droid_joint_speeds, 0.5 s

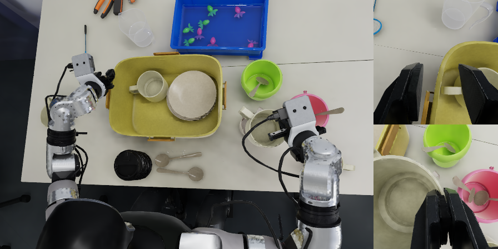R joints 0 -85 -33 -6 61 68 37, 266 -307 216, 58 28 -77, 34 -94 -9, 7. L joints -60 39 -11 14 -89 62 55, 422 171 176, 71 3 -71, 13 -99 8, 34. Camera 149 -200 874, 16 18 -97, 1 -98 -18

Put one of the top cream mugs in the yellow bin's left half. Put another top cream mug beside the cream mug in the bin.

[-0.75, 0.02, 0.61, -0.09, 0.45, 0.12, -0.48, 1.00, 0.25, 0.28, 0.13, -0.02, 0.03, -0.02, -0.22, 0.59]
